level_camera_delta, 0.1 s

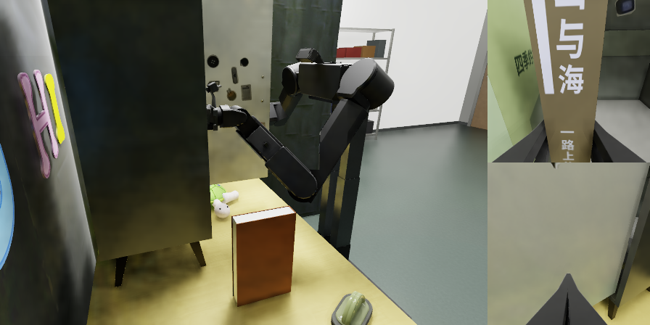R -68 309 1251, -14 0 -99, -99 1 14, 0. L -179 178 875, -94 -2 -35, -35 -1 94, 35. Camera 651, 0 34 94, 100 0 0

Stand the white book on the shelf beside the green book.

R500500500 L500501500500500500515
